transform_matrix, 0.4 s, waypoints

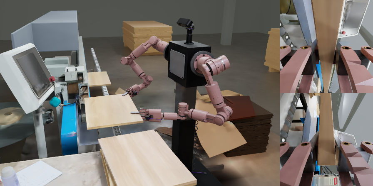R 380 -221 172, 78 62 -2, 2 1 100, 15. L 422 128 172, 89 -46 -1, 1 0 100, 16. Camera 935 1679 923, -32 -88 -34, -94 34 0
right matrix: -0.625 0.017 0.780 0.380 0.781 0.006 0.625 -0.221 0.006 1.000 -0.017 0.172; gripper: 0.015
left matrix: 0.465 0.012 0.885 0.422 0.885 0.002 -0.465 0.128 -0.007 1.000 -0.010 0.172; gripper: 0.016

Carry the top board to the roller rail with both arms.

right matrix: -0.619 0.015 0.785 0.386 0.785 0.006 0.619 -0.239 0.005 1.000 -0.016 0.070; gripper: 0.000
left matrix: 0.478 0.016 0.878 0.431 0.878 0.002 -0.478 0.109 -0.009 1.000 -0.013 0.071; gripper: 0.000
